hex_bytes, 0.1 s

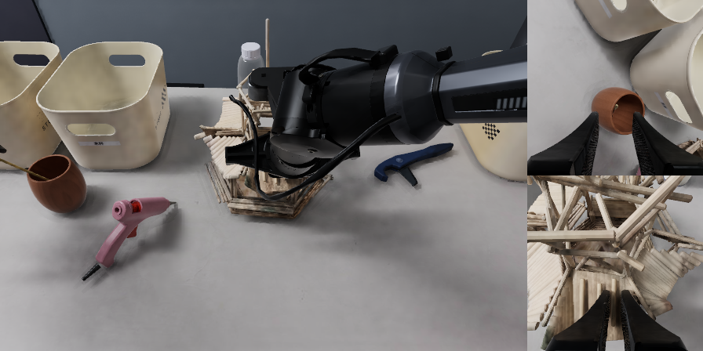R 35 342 368, -5 80 60, 100 0 8, 11. L -375 320 353, 8 82 57, 57 -50 65, 30. Camera 463, 1 71 71, 100 -1 0

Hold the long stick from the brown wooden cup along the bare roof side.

8148097B78087FB801E6B7FE7FE837800800800B2C
